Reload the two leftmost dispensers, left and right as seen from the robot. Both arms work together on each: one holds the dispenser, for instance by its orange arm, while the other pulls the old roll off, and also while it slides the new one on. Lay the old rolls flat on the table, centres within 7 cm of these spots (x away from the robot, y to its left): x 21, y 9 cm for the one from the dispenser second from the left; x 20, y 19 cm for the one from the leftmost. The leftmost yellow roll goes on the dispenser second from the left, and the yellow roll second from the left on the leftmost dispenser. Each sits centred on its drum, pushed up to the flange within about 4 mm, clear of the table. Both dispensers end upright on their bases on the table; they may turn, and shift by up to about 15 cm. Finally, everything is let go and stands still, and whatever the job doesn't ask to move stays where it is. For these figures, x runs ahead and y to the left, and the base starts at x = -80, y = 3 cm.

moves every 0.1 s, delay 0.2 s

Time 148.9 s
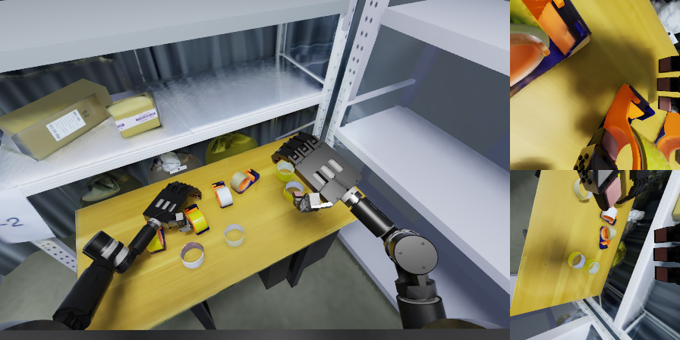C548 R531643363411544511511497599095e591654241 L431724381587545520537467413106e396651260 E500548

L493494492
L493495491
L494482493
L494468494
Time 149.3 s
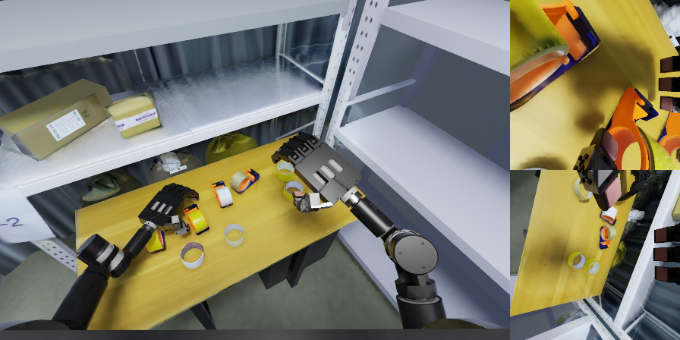C548 R531643363411544511511497599095e591654241 L429723379587545520537467413106e395652255 E500548

L496457496
L498451498
L499451500
L498453501
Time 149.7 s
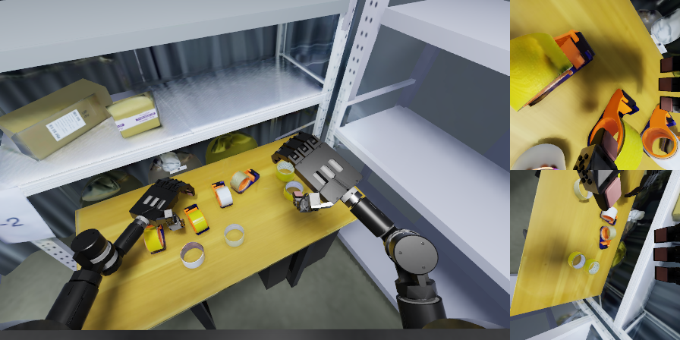C548 R531643363411544511511497599095e591654241 L427708377588543519536465414106e391655247 E500548

L499474500
L499494500
hold
hold
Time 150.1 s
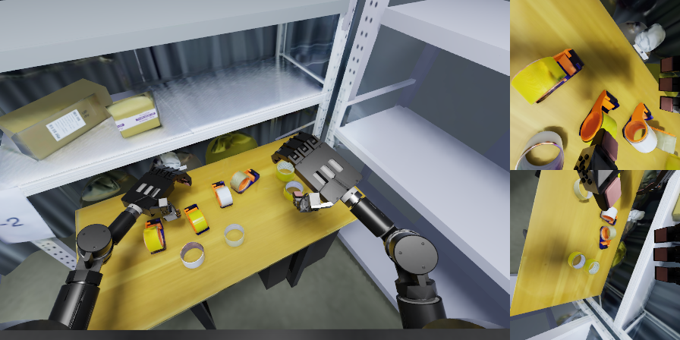C548 R531643363411544511511497599095e591654241 L427693377587545520537467413106e398654244 E500548

hold
hold
hold
hold
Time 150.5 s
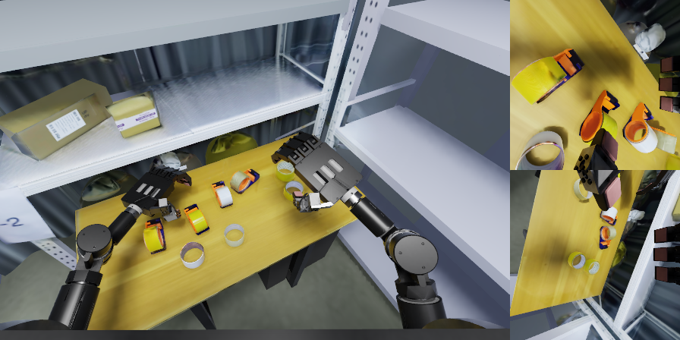C548 R531643363411544511511497599095e591654241 L427693377587545520537467413106e398654244 E500548

hold
hold
hold
hold
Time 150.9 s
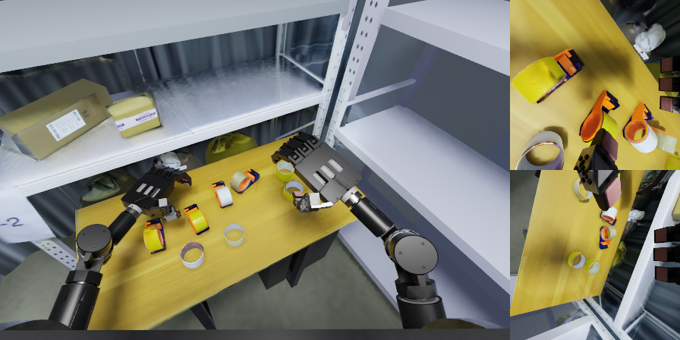C548 R531643363411544511511497599095e591654241 L427693377587545520537467413106e398654244 E500548

hold
hold
hold
hold
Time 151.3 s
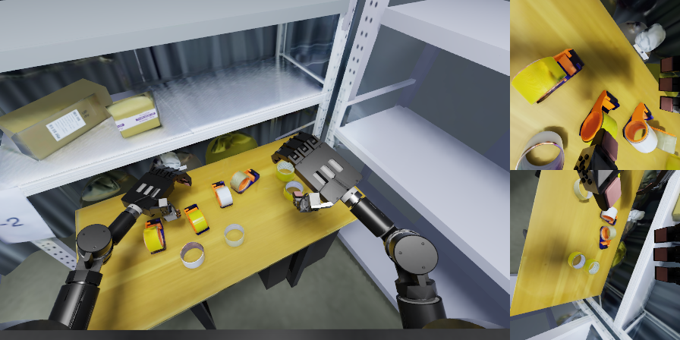C548 R531643363411544511511497599095e591654241 L427693377587545520537467413106e398654244 E500548

done
